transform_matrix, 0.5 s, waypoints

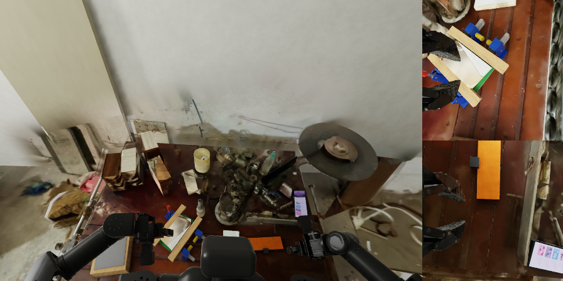R 261 -366 74, 20 3 -98, 14 -99 -1, 39. L 262 270 151, 22 -15 -96, -11 98 -18, 40. Camera -92 34 1226, 68 4 -74, 7 -100 1
right matrix: 0.970 0.139 0.198 0.261 0.135 -0.990 0.034 -0.366 0.200 -0.006 -0.980 0.074; gripper: 0.039
left matrix: -0.969 -0.107 0.225 0.262 -0.144 0.977 -0.155 0.270 -0.203 -0.182 -0.962 0.151; gripper: 0.040

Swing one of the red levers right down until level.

right matrix: 0.970 0.139 0.197 0.261 0.135 -0.990 0.034 -0.366 0.200 -0.007 -0.980 0.074; gripper: 0.040
left matrix: -0.733 -0.630 0.255 0.297 -0.676 0.718 -0.168 0.300 -0.077 -0.295 -0.952 0.173
